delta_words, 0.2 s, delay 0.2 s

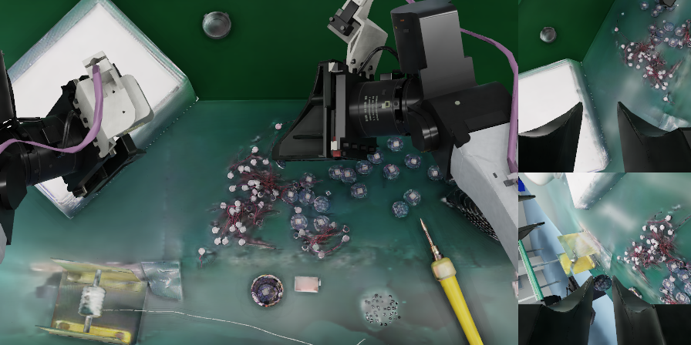R 36 811 270, -83 54 14, 55 81 19, 20. L -132 782 273, 71 55 45, 47 11 -88, 37. Camera 945, 1 96 29, 100 -1 0

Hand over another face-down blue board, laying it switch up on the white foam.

R left 51 up 44 tipnear 8 ccw 1 tipleft 23 close 13 L right 55 up 18 near 30 tipaway 4 cw 5 tipright 22 open 1
